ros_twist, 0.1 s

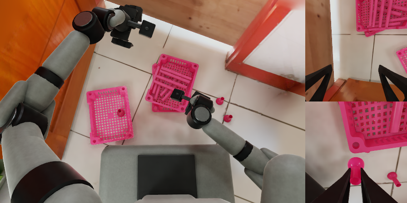R 339 -125 105, 2 4 -100, 88 -47 0, 17. L 580 107 310, 25 -34 -91, -86 34 -37, 88. Camera 121 57 942, 30 -2 -95, -1 -100 1

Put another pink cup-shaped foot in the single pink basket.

right_twist: {linear: {x: -0.003, y: -0.012, z: -0.010}, angular: {x: -0.01, y: 0.02, z: -0.08}}
right_gripper: {position: 0.000}
left_twist: {linear: {x: 0.000, y: 0.000, z: 0.000}, angular: {x: 0.00, y: 0.00, z: 0.00}}
left_gripper: {position: 0.090}
